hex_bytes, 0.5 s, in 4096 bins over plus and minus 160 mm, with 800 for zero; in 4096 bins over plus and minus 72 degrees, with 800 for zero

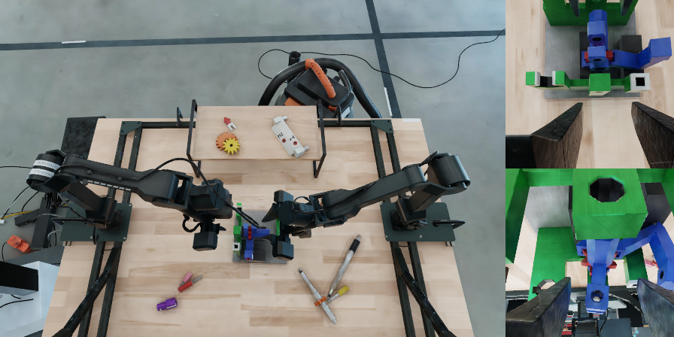R 15 922 244, -70 71 0, -6 -5 -100, 47. L -102 875 251, 45 89 -7, -5 -5 -100, 35. Camera 1042, -2 90 43, 100 2 0

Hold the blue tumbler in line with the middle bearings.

93289D51278E8878B101A9B57C4A147C87447E790C
